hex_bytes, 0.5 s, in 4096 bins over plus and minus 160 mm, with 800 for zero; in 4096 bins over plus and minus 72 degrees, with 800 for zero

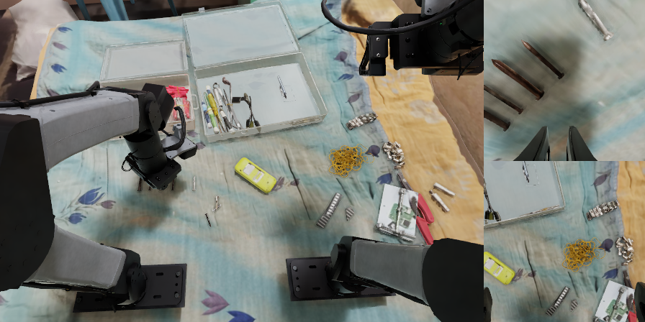R 244 283 324, -1 88 47, 100 0 2, 98. L -177 562 249, -4 100 -8, 77 -2 -64, 15. Camera 629, 2 88 48, 100 -2 0

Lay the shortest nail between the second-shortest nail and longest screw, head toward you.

80080080080080080000091EAF57ED82781ADE6D7B
